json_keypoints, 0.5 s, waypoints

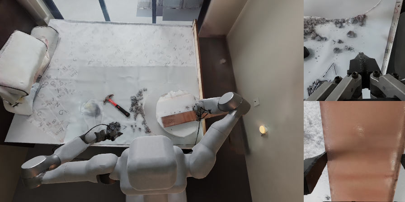R 388 -395 129, 0 0 -100, -99 -17 0, 96. L 244 249 197, 19 -60 -78, -95 -30 0, 0. Camera 31 -10 1487, 36 0 -93, -5 -100 -2
{"right": {"points": [387.5, -395.1, 249.1, 445.0, -384.8, 129.3, 330.6, -404.6, 128.9]}, "left": {"points": [221.2, 320.4, 290.2, 234.4, 245.8, 196.7, 253.5, 251.8, 196.7]}}

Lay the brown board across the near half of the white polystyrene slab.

{"right": {"points": [386.4, -398.6, 223.8, 445.5, -387.8, 103.7, 327.3, -410.2, 103.8]}, "left": {"points": [221.4, 319.4, 291.0, 234.7, 245.3, 197.0, 253.8, 251.4, 197.0]}}
